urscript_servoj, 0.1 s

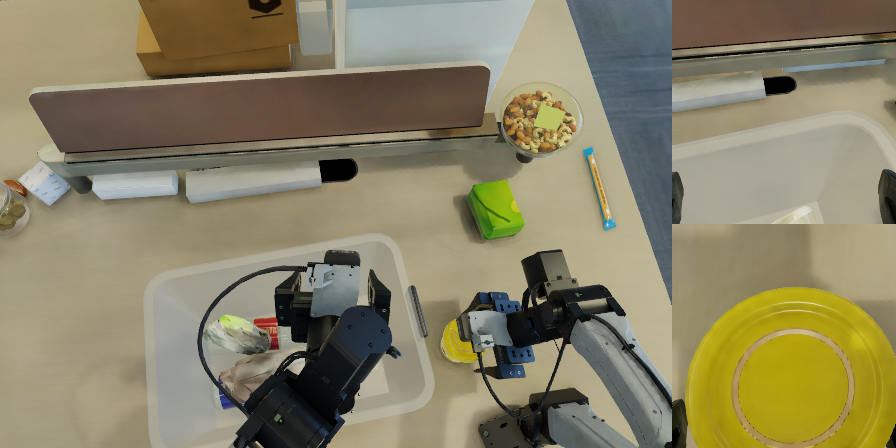R joints -12 64 35 -60 -32 -89, 166 -254 70, 13 52 -84, 97 -23 0, 97. L joints -61 91 90 -35 -33 -22, 297 -35 304, 80 -33 -50, -38 -93 0, 98. Camera 112 30 951, 37 -14 -92, -35 -94 0
servoj([-0.2182, 1.1129, 0.6117, -1.0541, -0.5664, -1.5494]) # right
rq_move(4) # right
servoj([-1.0596, 1.5963, 1.5630, -0.6032, -0.5713, -0.3807]) # left
rq_move(2) # left

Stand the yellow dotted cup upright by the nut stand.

servoj([-0.1447, 1.1097, 0.6052, -1.0080, -0.5748, -1.4289]) # right
rq_move(2) # right
rq_move(1) # left
